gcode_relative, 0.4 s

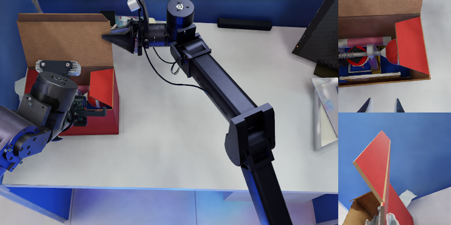R 508 113 236, -3 100 -2, 88 2 -48, 11. L 318 173 240, 63 -7 -77, -3 -100 6, 22. Camera 6 4 868, 43 -5 -90, -1 -100 5

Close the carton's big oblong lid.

T1 G91 G1 X-21.0 Y-4.8 Z11.0 A0.7 B-16.0 C-0.8 S10.2
T2 G91 G1 X-7.7 Y-5.1 Z-3.5 A-13.5 B-2.3 C7.7 S22.0
